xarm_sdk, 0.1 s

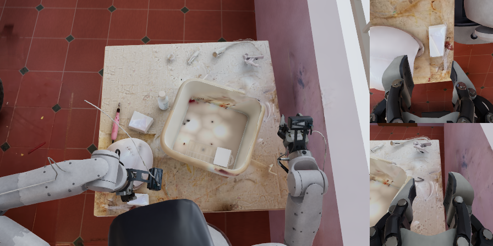R 467 -407 220, 97 -1 -23, -1 -100 0, 41. L 249 128 158, -5 -21 -98, -100 8 3, 56. Camera 76 -43 1206, 36 0 -93, -3 -100 -1
right.set_servo_cartesian([466.7, -407.4, 220.2, 179.9, -76.8, -0.3])
right.set_gripper_position(278)
left.set_servo_cartesian([249.3, 127.7, 157.8, 178.1, -12.1, -94.1])
left.set_gripper_position(374)

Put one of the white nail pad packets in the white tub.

right.set_servo_cartesian([466.7, -407.2, 220.0, 179.5, -76.8, 0.1])
right.set_gripper_position(269)
left.set_servo_cartesian([235.3, 138.4, 126.5, 178.5, -11.8, -93.2])
left.set_gripper_position(373)
